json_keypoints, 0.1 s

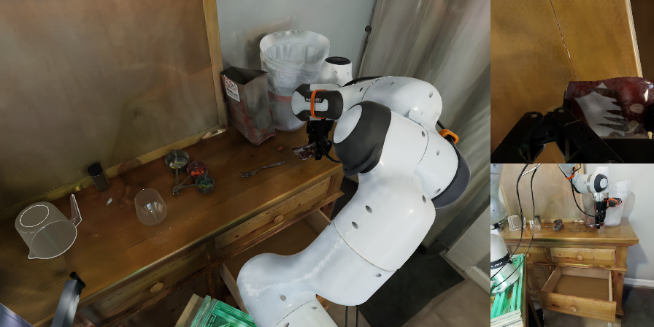R 631 118 66, -3 3 -100, -78 -63 0, 62. Camera -198 -13 860, 62 30 -73, 42 -91 -1
{"arm": {"points": [634.1, 114.6, 186.0, 662.8, 144.4, 66.1, 598.8, 92.4, 66.2]}}

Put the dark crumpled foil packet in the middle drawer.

{"arm": {"points": [604.4, 87.9, 187.8, 614.3, 107.9, 68.0, 581.4, 80.7, 68.4]}}
